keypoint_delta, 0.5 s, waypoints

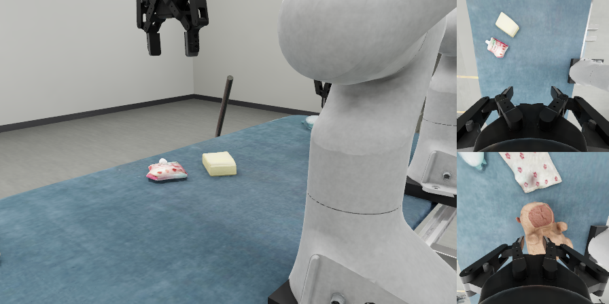R 305 200 1042, 0 100 0, 75 0 -66, 43. L -93 30 626, 2 100 -1, 76 -2 -65, 85. Camera 346, 0 31 95, 100 0 0

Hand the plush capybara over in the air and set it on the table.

R500513500530500475470500528
